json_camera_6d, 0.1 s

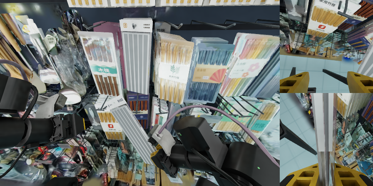R 52 211 378, -61 35 71, 56 -45 70, 9. L -207 113 345, 26 25 93, 92 -36 -16, 46. Camera 1365, -1 -79 -61
{"right": {"position": [0.052, 0.211, 0.378], "rotation": [-0.562, -0.823, -0.079, 0.561, -0.450, 0.695], "gripper": 0.009}, "left": {"position": [-0.207, 0.113, 0.345], "rotation": [-0.295, -0.898, 0.326, 0.919, -0.361, -0.161], "gripper": 0.046}}

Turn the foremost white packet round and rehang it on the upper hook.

{"right": {"position": [0.060, 0.225, 0.387], "rotation": [-0.615, -0.786, 0.071, 0.663, -0.466, 0.586], "gripper": 0.000}, "left": {"position": [-0.207, 0.113, 0.345], "rotation": [-0.296, -0.897, 0.327, 0.918, -0.362, -0.161], "gripper": 0.045}}
